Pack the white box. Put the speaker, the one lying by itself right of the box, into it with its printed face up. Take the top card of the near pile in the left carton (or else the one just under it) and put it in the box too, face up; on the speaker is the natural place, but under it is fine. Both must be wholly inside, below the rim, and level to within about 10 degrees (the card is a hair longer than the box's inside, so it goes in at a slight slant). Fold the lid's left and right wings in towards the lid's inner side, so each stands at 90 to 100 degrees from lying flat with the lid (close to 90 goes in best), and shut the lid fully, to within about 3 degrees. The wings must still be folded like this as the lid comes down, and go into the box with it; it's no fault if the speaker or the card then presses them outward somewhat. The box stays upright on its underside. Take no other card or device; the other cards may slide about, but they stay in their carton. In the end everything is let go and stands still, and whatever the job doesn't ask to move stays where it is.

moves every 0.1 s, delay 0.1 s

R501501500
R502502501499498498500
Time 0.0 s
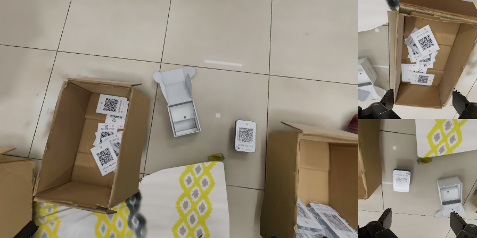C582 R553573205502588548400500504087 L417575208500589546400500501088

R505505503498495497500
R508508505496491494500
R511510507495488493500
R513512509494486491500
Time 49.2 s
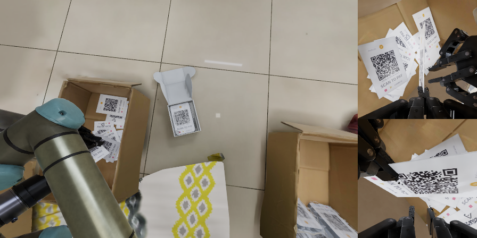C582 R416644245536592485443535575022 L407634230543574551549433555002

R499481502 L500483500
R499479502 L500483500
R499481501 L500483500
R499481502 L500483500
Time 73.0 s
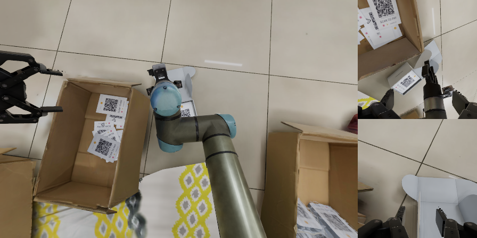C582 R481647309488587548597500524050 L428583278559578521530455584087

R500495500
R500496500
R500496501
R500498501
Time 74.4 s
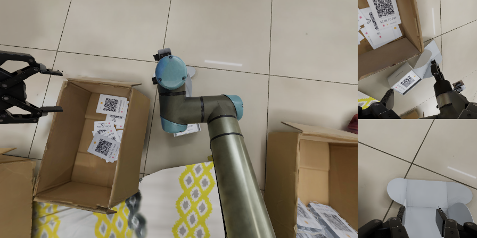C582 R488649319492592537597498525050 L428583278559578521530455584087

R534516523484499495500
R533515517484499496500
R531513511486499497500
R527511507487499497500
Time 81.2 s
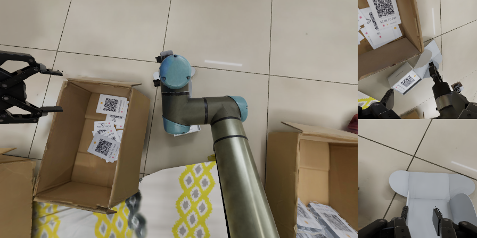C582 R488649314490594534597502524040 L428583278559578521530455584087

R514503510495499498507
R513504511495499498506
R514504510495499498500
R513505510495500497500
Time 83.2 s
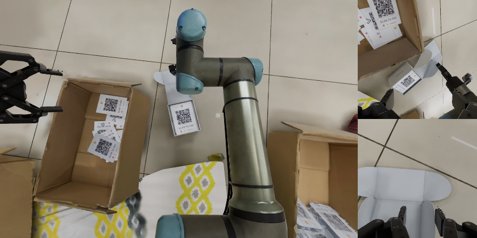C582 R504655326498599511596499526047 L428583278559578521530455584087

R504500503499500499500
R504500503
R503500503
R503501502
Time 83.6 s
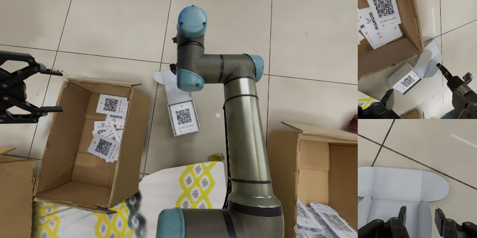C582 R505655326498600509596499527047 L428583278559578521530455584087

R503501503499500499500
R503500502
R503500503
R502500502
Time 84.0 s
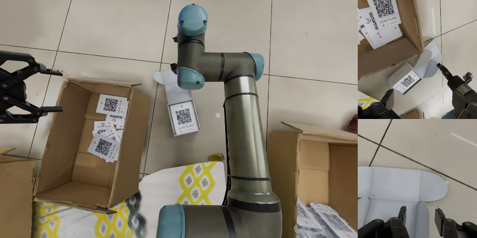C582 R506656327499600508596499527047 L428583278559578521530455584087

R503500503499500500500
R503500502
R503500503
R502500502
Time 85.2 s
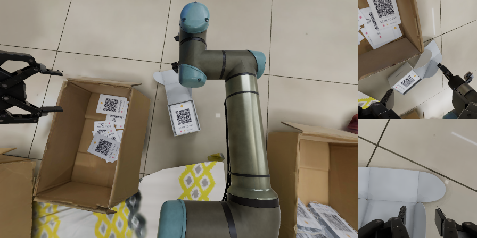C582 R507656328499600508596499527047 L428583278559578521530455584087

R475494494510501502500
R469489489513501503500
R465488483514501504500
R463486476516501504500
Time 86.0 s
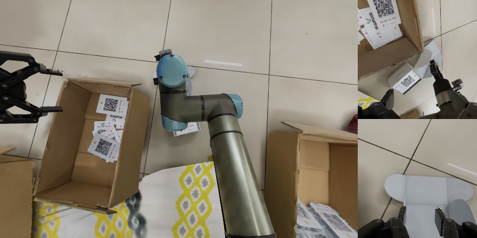C582 R487650315491592538597499524047 L428583278559578521530455584087

R481489469510500504500
R487492479506500502500
R493496490
R497497497
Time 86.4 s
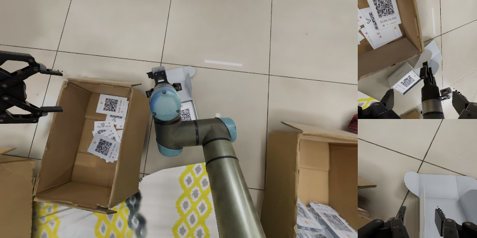C582 R480647305488587548597501524047 L428583278559578521530455584087

R499498499
R499498499
R499498499
R499498499
R499498499
hold
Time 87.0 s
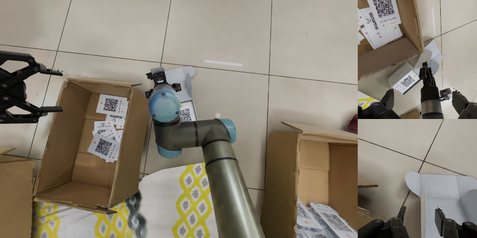C582 R480647305488587549597501524047 L428583278559578521530455584087

hold
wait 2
R501506503500500500493
R502511506500500500493
R503516508500500501493
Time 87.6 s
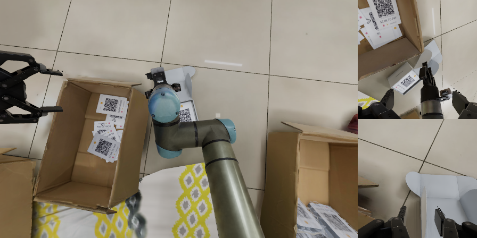C582 R480647305487587549597501524043 L428583278559578521530455584087

R503512507
R503512507500500501489
R503512508500500500490
R504514508500500500490
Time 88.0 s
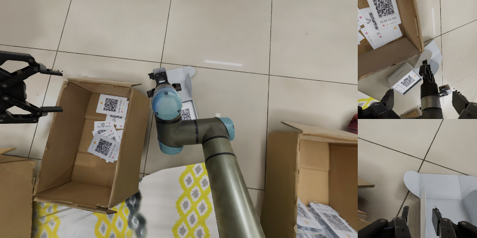C582 R480652307487586548597502524034 L428583278559578521530455584087

R503511507500500500485
R502508505500500500485
R501505504500500500472
R501504503500500500485
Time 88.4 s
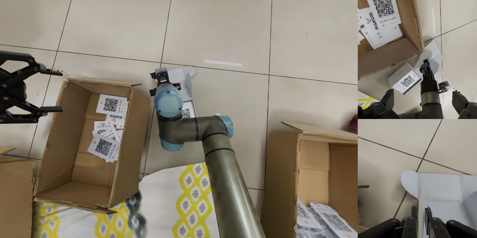C582 R481655309487586548597502524014 L428583278559578521530455584087

R501502502500500500487
R501502502
R501502501
R501502501
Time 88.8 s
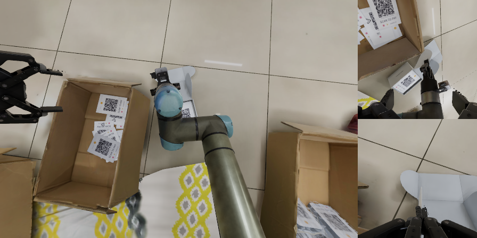C582 R481655310487586548597502524002 L428583278559578521530455584087

R501501500500500500514
R501500500500501500509
R501494500499501500528
R500488500500500500516
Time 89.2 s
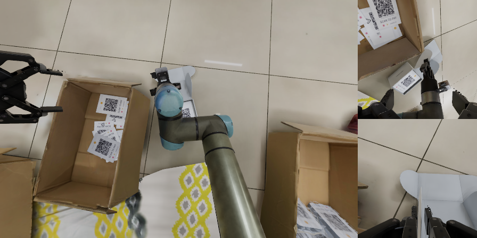C582 R481655310487587548597502524013 L428583278559578521530455584087

R500482500500500500518
R500485501501500500505
R500485500500500500520
R500483501500500500520
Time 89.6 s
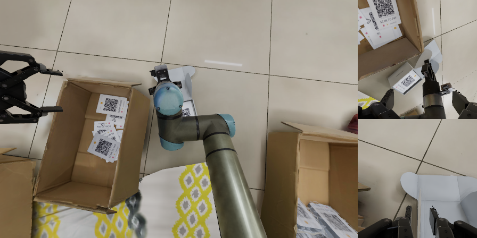C582 R481652310487587548597502524031 L428583278559578521530455584087

R500479501501500500518
R500484501501500500506
R500491500
R500496500
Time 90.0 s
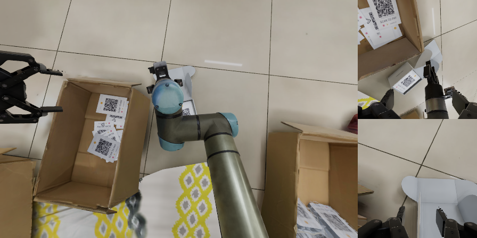C582 R481647310487587548597502524050 L428583278559578521530455584087

R500496501
R500496501
R500497500
R500498500
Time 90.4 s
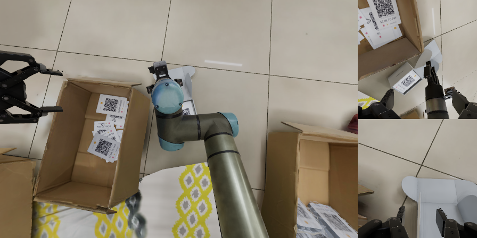C582 R481646310487587548597502524050 L428583278559578521530455584087

hold
hold
hold
R501501502499500500500
R506503510497500499500
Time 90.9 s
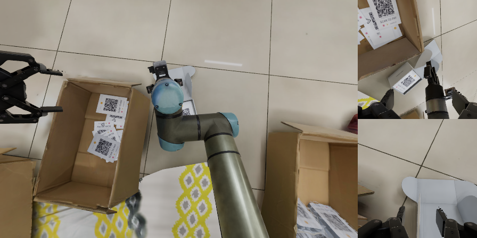C582 R481646310487587548597502524050 L428583278559578521530455584087

R512507520493500497500
R520513528490500496500
R525515531487500495500
R530516531486500495500
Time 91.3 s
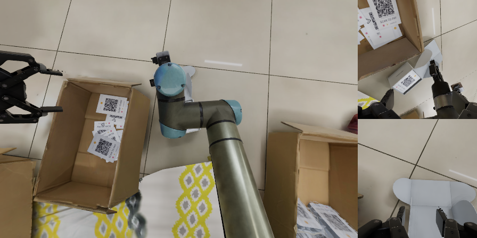C582 R486648317490591541597500524050 L428583278559578521530455584087

R532516529485499494500
R534516523484499495500
R533514517484498495500
R531513511485499496500
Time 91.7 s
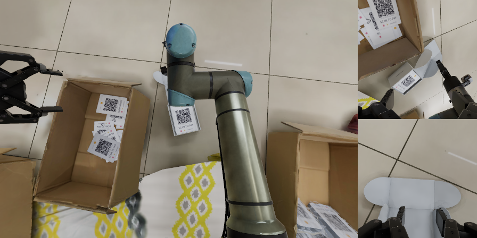C582 R497652326496597523597498525050 L428583278559578521530455584087

R527511506488498497500
R521509503491499498500
R514506501494499499500
R506504500497500499500
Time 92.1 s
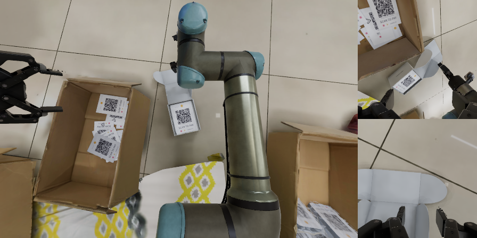C582 R506655329499600509596499527050 L428583278559578521530455584087

R502503500
R500503500
R499502500
R499503499
R499503500
R499502500
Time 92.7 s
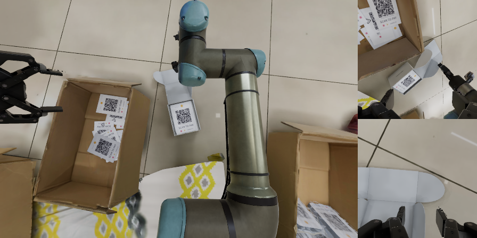C582 R507655329500600507596498527050 L428583278559578521530455584087

hold
hold
hold
R499506500500500500491
R497512500500500500491
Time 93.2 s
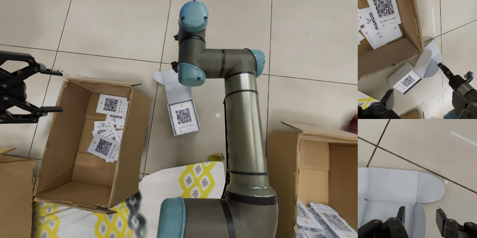C582 R507656329500600507596498527050 L428583278559578521530455584087

R496517501500500500491
R497513500
R498513501500500500490
R497513500500500500491
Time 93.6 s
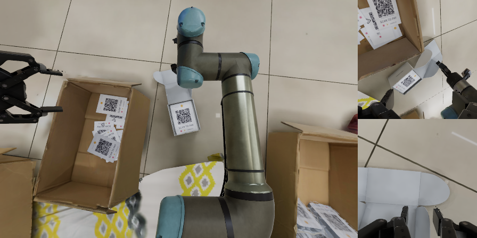C582 R506660329500600507596498527041 L428583278559578521530455584087

R496516501500500500492
R497512500
R498510501500500500487
R498508501500500500487
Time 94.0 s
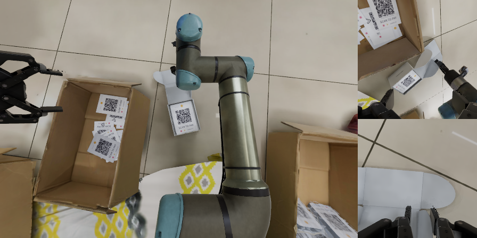C582 R505665329500600507596498527031 L428583278559578521530455584087

R499508500500500500469
R500505500500500500481
R500503500500500500483
hold
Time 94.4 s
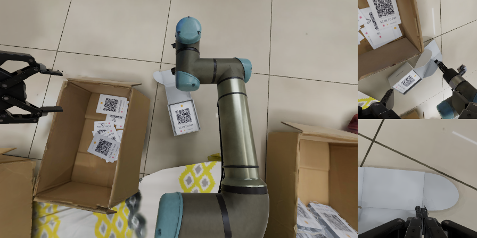C582 R505667329500600507596499527003 L428583278559578521530455584087

R500499501
R500498501501500500500
R500493502506500501497
R500487503510500502497
R500486502509500502497
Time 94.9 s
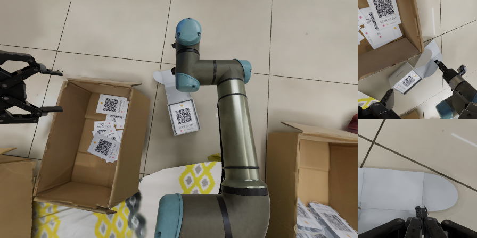C582 R504667330499599511596498527003 L428583278559578521530455584087

R501485502509500502497
R501484502511500503497
R501480502513500504497
R501484502509500502497
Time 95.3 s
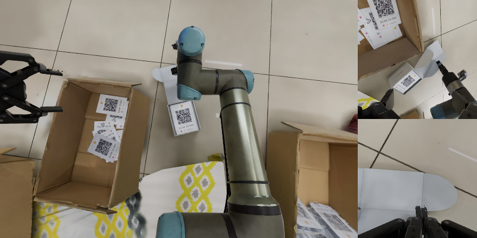C582 R504662330496597523596498527003 L428583278559578521530455584087

R501485501509500502497
R501484500511500502497
R501480499514500503497
R502484499510500502497
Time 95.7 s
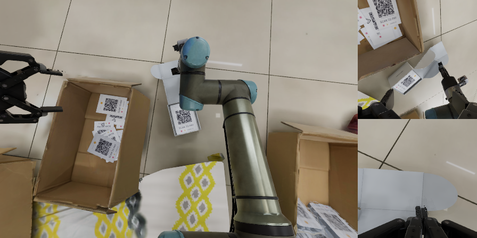C582 R504657330493593536596497527003 L428583278559578521530455584087

R502485499509500502497
R502484498510500503497
R502480497513500503497
R502484498510500502497
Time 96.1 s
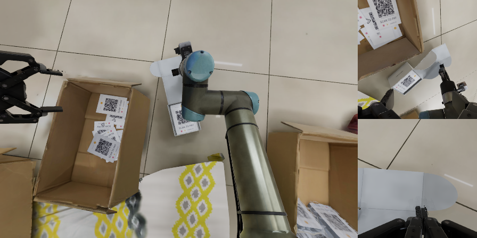C582 R504652330490588547596497526003 L428583278559578521530455584087

R502485498510500502497
R502484497511500503497
R503481495513500503497
R502486496509501502497
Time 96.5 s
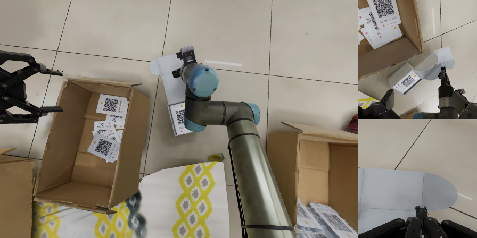C582 R504647329488580559596496526003 L428583278559578521530455584087

R502486496509501502497
R502485495511500503497
R503482493514500503497
R503486494510500502497
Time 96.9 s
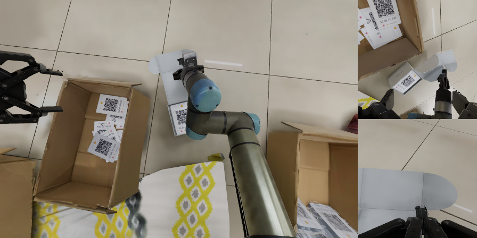C582 R505643327486571569597496525003 L428583278559578521530455584087

R503487494509500502497
R503486493510500503497
R504483491513500503497
R503487493510500502497
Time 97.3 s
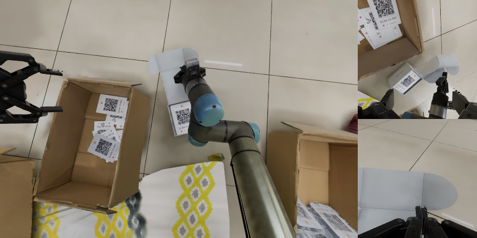C582 R505638324483561577597495524003 L428583278559578521530455584087

R503488493510500502497
R503487492511500503497
R504486489513500503497
R503490492509500502497
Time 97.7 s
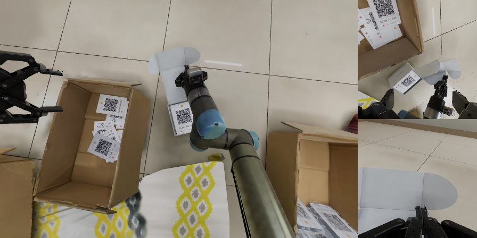C582 R506634322482550585597495524003 L428583278559578521530455584087

R503492491509500502497
R503491490510500503497
R504490487513500503497
R503493491509500502497
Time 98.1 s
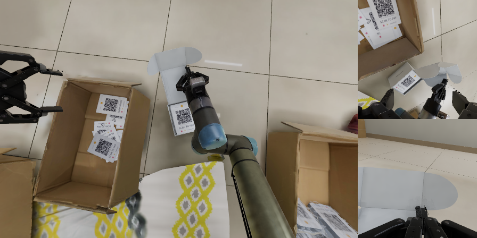C582 R507630318480538591597495523003 L428583278559578521530455584087

R503493491509500502497
R504492489510500503497
R505491486513501503497
R504494490509501502497
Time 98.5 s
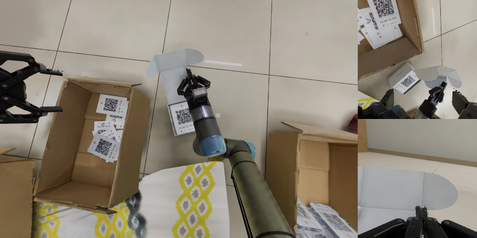C582 R508627314479525595597495523003 L428583278559578521530455584087

R503495490509500502497
R504495488510500503497
R504493485513500503497
R503495489509500502497
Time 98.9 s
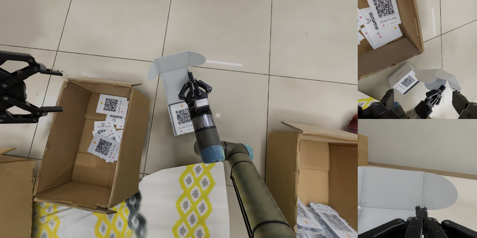C582 R509625310479511597598495522003 L428583278559578521530455584087

R504496489508500502497
R505497487507500502497
R505496484508500502497
R503497490505500501497
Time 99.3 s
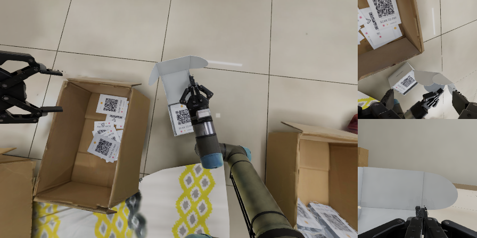C582 R510623305479500598598495521003 L428583278559578521530455584087

R503498490
R503499488
R504498489501500500514
R502497494
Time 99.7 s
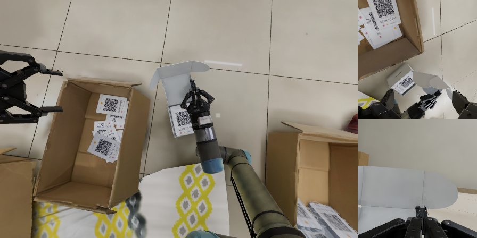C582 R511623301479497598598495521003 L428583278559578521530455584087

R502496496501500500522
R502497493500500500511
R502491493499500500525
R501485494498500500517
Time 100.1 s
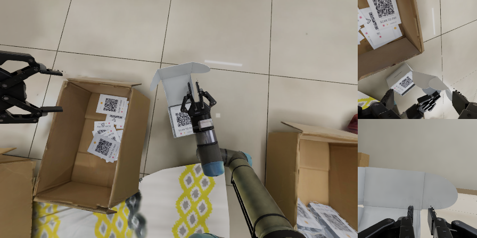C582 R511622299479497598598495521025 L428583278559578521530455584087

R500481496498500500517
R500482495498500500506
R499483497498500500506
R498483499497500500506
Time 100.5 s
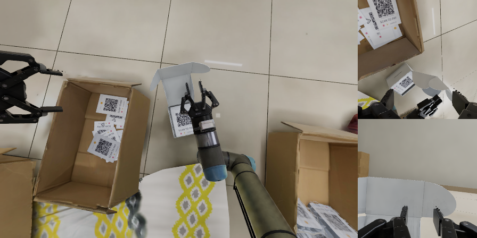C582 R511617298479499598598496521042 L428583278559578521530455584087

R498482501497500500506
R497482500
R497482500498500499500
R497482500497500499500
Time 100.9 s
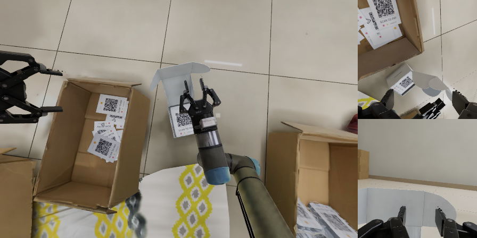C582 R510611298479503598598497521048 L428583278559578521530455584087

R497481500497500500500
R498484500497500500500
R497484500498500500506
R498483500497500500506
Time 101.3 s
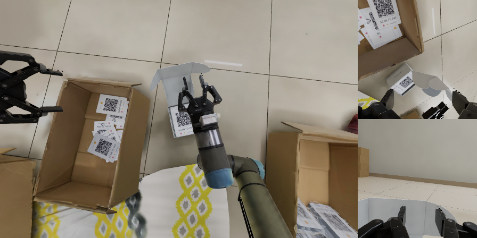C582 R509605298479507597598497522048 L428583278559578521530455584087

R497481500498500500506
R497481500497500500500
R497481501
R497481500497500500500
